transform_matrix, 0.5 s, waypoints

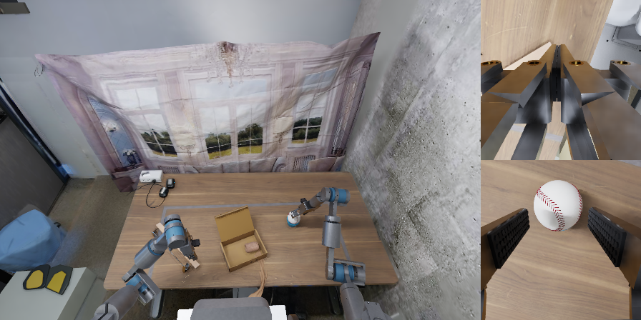R 617 -372 135, 30 8 -95, 27 -96 0, 60. L 391 170 169, 2 -10 -99, -96 -26 0, 0. Camera -67 -7 1304, 69 -4 -72, -5 -100 1
right matrix: 0.916 0.271 0.297 0.617 0.258 -0.963 0.080 -0.372 0.308 0.003 -0.951 0.135; gripper: 0.060
left matrix: 0.264 -0.964 0.022 0.391 -0.959 -0.264 -0.098 0.170 0.101 0.005 -0.995 0.169; gripper: 0.000

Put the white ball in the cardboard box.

right matrix: 0.917 0.267 0.297 0.620 0.254 -0.964 0.082 -0.372 0.308 0.000 -0.951 0.122; gripper: 0.065
left matrix: 0.262 -0.965 0.024 0.391 -0.960 -0.263 -0.097 0.170 0.100 0.003 -0.995 0.169
